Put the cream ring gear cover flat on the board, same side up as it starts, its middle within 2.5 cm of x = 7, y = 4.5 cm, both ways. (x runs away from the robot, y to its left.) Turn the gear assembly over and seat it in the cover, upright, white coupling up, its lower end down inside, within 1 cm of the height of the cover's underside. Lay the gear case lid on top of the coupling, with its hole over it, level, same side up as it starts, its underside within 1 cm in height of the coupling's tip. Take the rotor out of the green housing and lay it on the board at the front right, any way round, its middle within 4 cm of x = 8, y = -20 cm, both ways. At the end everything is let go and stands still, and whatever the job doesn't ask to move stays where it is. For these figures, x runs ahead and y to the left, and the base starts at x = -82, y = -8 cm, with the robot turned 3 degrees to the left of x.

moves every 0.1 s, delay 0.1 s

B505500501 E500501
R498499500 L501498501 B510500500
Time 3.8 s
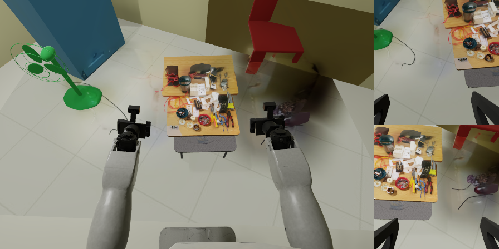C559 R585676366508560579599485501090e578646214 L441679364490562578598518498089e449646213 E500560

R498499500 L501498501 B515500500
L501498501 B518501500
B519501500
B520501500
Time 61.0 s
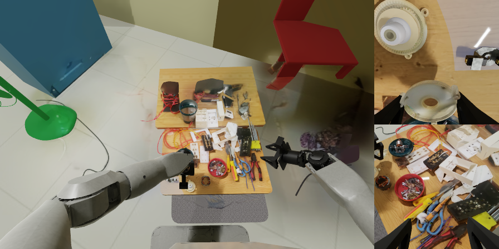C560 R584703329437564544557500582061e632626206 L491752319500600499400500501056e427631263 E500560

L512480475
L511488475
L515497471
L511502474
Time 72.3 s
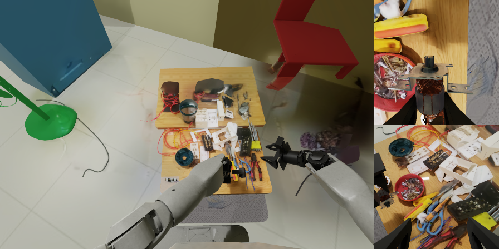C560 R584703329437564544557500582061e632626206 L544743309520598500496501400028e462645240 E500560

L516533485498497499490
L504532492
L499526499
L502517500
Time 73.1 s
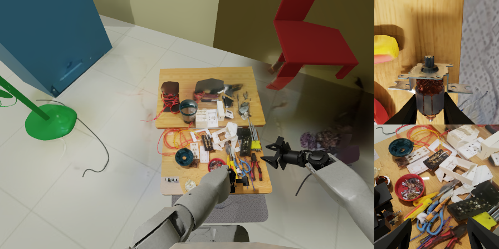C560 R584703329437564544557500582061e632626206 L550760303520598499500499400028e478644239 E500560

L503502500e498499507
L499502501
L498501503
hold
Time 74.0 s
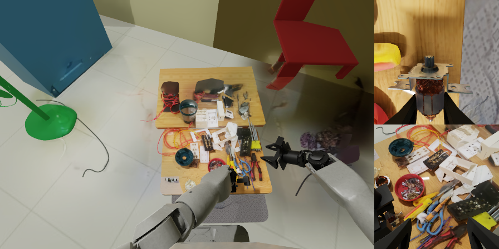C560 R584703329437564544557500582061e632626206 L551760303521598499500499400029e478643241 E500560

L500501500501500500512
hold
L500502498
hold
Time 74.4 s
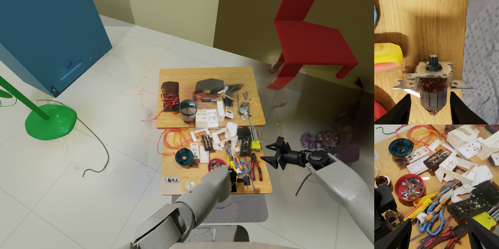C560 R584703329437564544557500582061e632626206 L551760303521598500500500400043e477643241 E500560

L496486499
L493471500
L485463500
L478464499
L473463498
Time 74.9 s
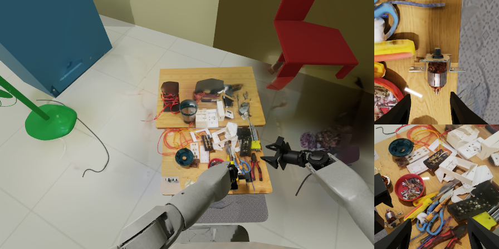C560 R584703329437564544557500582061e632626206 L550747305522597500501500400043e466645239 E500560

L471460499
L471458500
L471458500
L471458500
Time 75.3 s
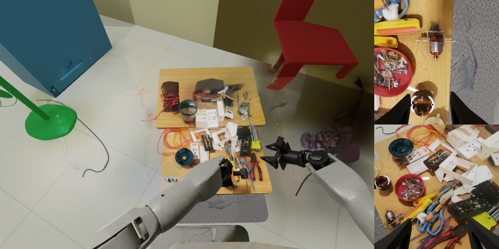C560 R584703329437564544557500582061e632626206 L540730304522598500501500400043e449646237 E500560

L472457500e466497495
L481475502e482499494
L492492503
L501504494
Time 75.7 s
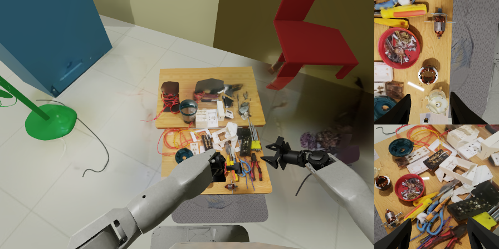C560 R584703329437564544557500582061e632626206 L530716306521598502501502400043e437645237 E500560

L502504493
L502502496
L501502498
L501502498
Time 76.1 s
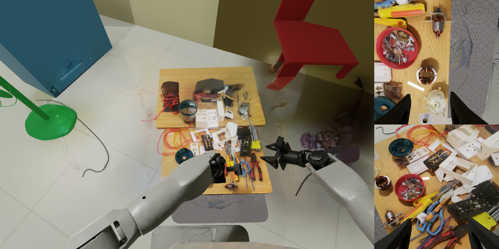C560 R584703329437564544557500582061e632626206 L531716305521598501500501400043e437645236 E500560

L501502498
L500502499
L500501499
hold
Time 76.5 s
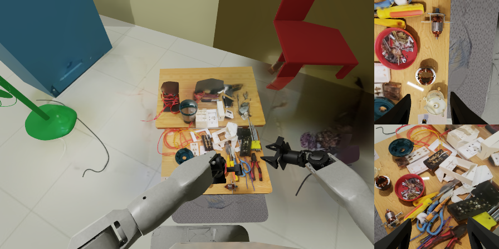C560 R584703329437564544557500582061e632626206 L531717305521598501500501400043e437645236 E500560

hold
hold
hold
hold
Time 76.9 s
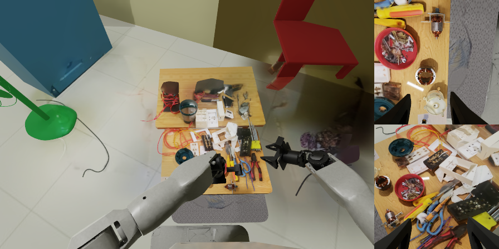C560 R584703329437564544557500582061e632626206 L531717305521598501500501400043e437645236 E500560

hold
hold
hold
hold
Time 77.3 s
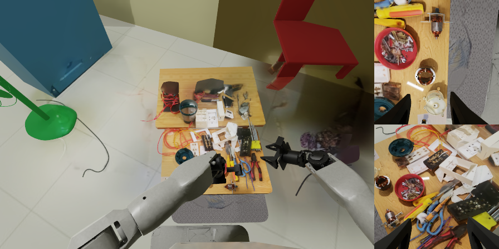C560 R584703329437564544557500582061e632626206 L531717305521598501500501400043e437645236 E500560

hold
hold
hold
hold
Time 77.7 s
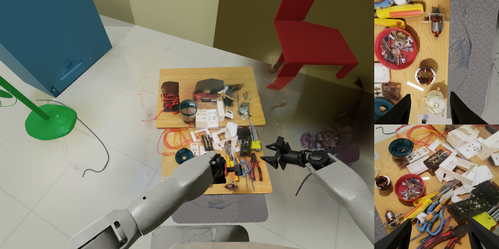C560 R584703329437564544557500582061e632626206 L531717305521598501500501400043e437645236 E500560

done
